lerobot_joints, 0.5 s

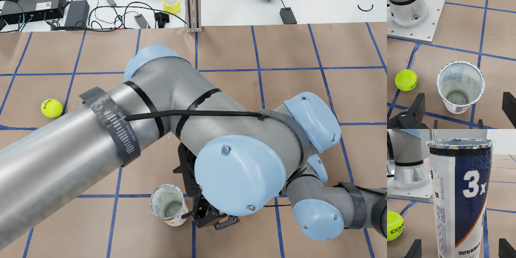R joints 89 -84 144 -117 -24 -126, 270 -3 107, -21 92 -34, 98 22 -1, 87. L joints -137 -105 -85 -115 109 -156, 268 16 255, -13 61 -78, 98 22 0, 88. Camera 164 -31 774, 44 4 -90, 0 -100 -4
{"right_j1.pos": 88.7, "right_j2.pos": -83.8, "right_j3.pos": 144.5, "right_j4.pos": -117.1, "right_j5.pos": -24.4, "right_j6.pos": -126.0, "right_grip.pos": 100, "left_j1.pos": -137.1, "left_j2.pos": -105.1, "left_j3.pos": -84.6, "left_j4.pos": -114.5, "left_j5.pos": 108.9, "left_j6.pos": -156.4, "left_grip.pos": 100}

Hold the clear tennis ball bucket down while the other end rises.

{"right_j1.pos": 88.1, "right_j2.pos": -86.2, "right_j3.pos": 143.7, "right_j4.pos": -113.3, "right_j5.pos": -24.6, "right_j6.pos": -126.8, "right_grip.pos": 100, "left_j1.pos": -137.3, "left_j2.pos": -105.0, "left_j3.pos": -82.7, "left_j4.pos": -116.5, "left_j5.pos": 108.8, "left_j6.pos": -156.5, "left_grip.pos": 100}
